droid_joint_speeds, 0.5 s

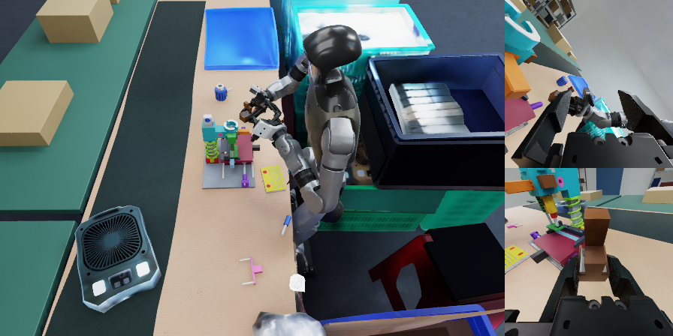R joints 4 -72 43 2 65 -40 23, 241 -192 69, 76 61 -23, 60 -79 -10, 34. L joints -17 32 -52 -39 -79 1 9, 193 -88 198, 46 -87 15, -56 -15 82, 69. Camera 260 737 948, -3 -61 -79, -100 5 0

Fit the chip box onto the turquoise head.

[-0.24, 0.07, -0.06, 0.07, -0.06, 0.24, 0.26, 1.00, 0.00, 0.00, 0.00, -0.01, 0.00, 0.01, 0.02, 0.15]
